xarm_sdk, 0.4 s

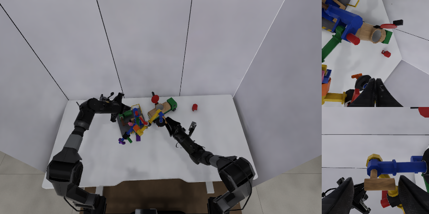R 349 -51 261, 76 65 9, 8 5 -100, 51. L 406 153 302, 45 -56 -70, 66 -32 68, 0. Camera -105 -28 1071, 56 1 -83, 2 -100 -1
right.set_servo_cartesian([349.2, -51.5, 261.1, -84.9, -0.7, -49.5])
right.set_gripper_position(435)
left.set_servo_cartesian([405.6, 152.8, 302.2, 135.6, 12.9, 51.5])
left.set_gripper_position(0)

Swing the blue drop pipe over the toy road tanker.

right.set_servo_cartesian([356.3, -45.0, 257.7, -85.7, -0.7, -49.4])
right.set_gripper_position(395)
left.set_servo_cartesian([405.6, 152.7, 302.2, 135.6, 12.9, 51.6])
